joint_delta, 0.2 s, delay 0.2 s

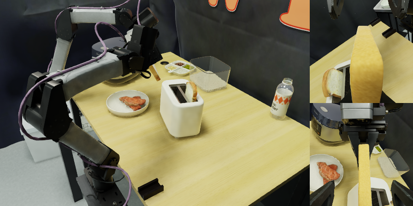R joints 18 58 59 -22 -38 -40, 273 -119 346, 52 81 -29, 82 -37 43, 65. L joints -32 114 113 -50 58 75, 325 -61 301, -18 -89 -41, -83 37 -42, 8. Camera -150 -873 697, 44 72 -54, 85 -53 0

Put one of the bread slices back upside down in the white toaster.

R536545513515548502501 L500500500500500501496
